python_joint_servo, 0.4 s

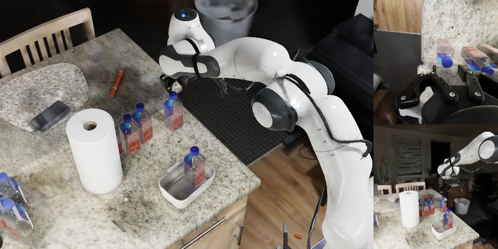R joints -1 43 -3 -75 4 129 -8, 785 -42 212, 18 0 -98, -5 100 -1, 52. Camera -168 702 1365, 51 -43 -75, -64 -77 0
arm.servo_j([-0.018, 0.756, -0.055, -1.309, 0.074, 2.248, -0.132])
arm.gripper.move(0.052)

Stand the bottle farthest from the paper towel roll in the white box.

arm.servo_j([-0.024, 0.768, -0.048, -1.299, 0.080, 2.245, -0.132])
